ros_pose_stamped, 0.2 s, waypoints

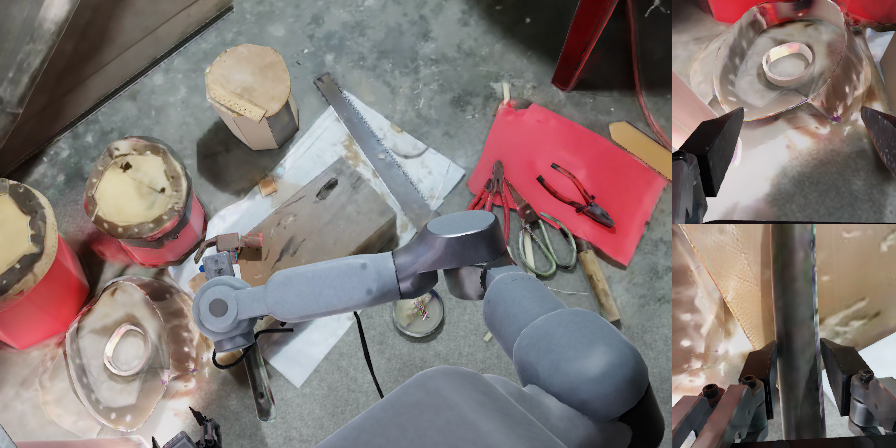R 412 20 140, 16 -5 -99, -34 -94 0, 30. L 309 212 197, 79 7 -60, 9 -100 0, 74. Camera 88 35 1452, 27 -19 -95, -57 -82 0
right_pose: {position: {x: 0.4123, y: 0.0199, z: 0.1400}, orientation: {x: 0.982, y: -0.170, z: 0.085, w: 0.013}}
right_gripper: {position: 0.0297}
left_pose: {position: {x: 0.3086, y: 0.2119, z: 0.1968}, orientation: {x: -0.895, y: -0.039, z: -0.444, w: 0.020}}
left_gripper: {position: 0.0739}

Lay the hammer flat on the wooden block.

right_pose: {position: {x: 0.4119, y: 0.0214, z: 0.1304}, orientation: {x: 0.982, y: -0.168, z: 0.085, w: 0.013}}
right_gripper: {position: 0.0000}
left_gripper: {position: 0.0748}
